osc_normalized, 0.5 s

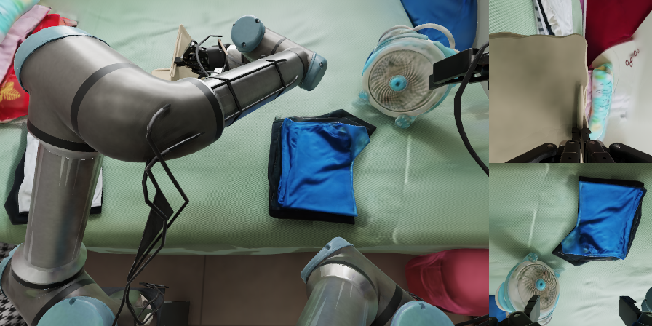R 368 -337 465, 46 1 -89, 0 100 1, 88. L 695 208 209, 22 94 -25, -1 26 97, 5. Camera 60 -10 802, 44 3 -90, 1 -100 -3

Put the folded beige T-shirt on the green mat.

[0.000, 0.000, 0.000, 0.000, 0.000, 0.000, -1.00, -0.008, -0.188, 0.004, 0.237, -0.006, 0.000, 1.00]
